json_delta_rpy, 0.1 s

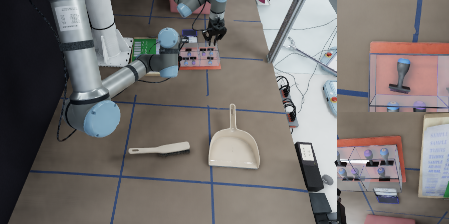R 409 -154 226, 11 75 -65, -99 5 -12, 38. L 618 -6 106, 3 1 -100, -99 -11 -3, 27. Camera 417 -1132 1000, -3 57 -82, 100 6 1

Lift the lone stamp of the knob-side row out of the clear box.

{"left": {"position": {"x": -0.5, "y": 0.5, "z": 0.2}, "grip": 0.31}}
